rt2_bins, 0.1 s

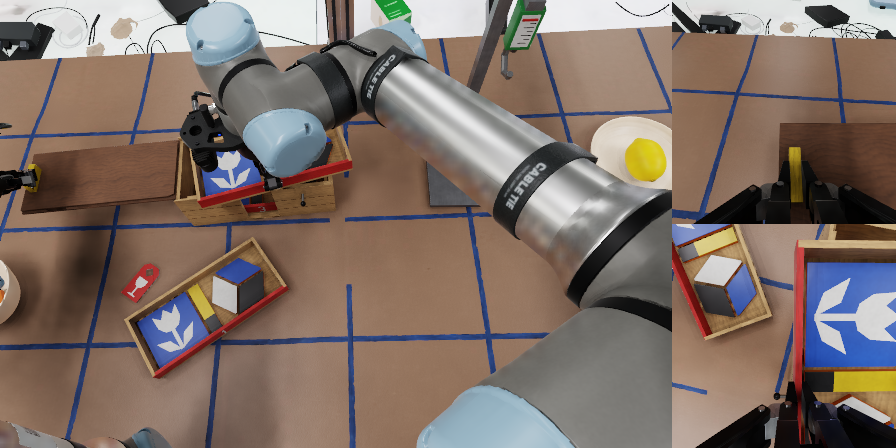R 558 118 156, -1 0 -100, 97 25 -1, 7. L 600 584 135, 64 5 -77, 8 -100 0, 13. Camera 177 -12 798, 42 4 -91, -2 -100 -5

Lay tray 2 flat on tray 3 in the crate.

0 129 131 128 128 128 126 254 128 128 128 128 128 128 255
